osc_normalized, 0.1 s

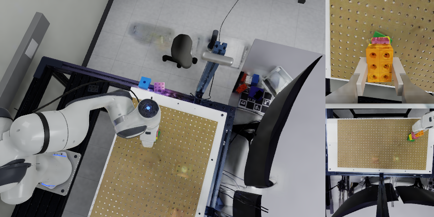R 414 305 150, -3 -1 -100, 18 -98 1, 39. Camera 530 105 1236, -8 28 -96, 96 26 0

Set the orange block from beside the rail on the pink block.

[-0.003, -0.002, -0.014, 0.000, 0.000, 0.000, 1.00]
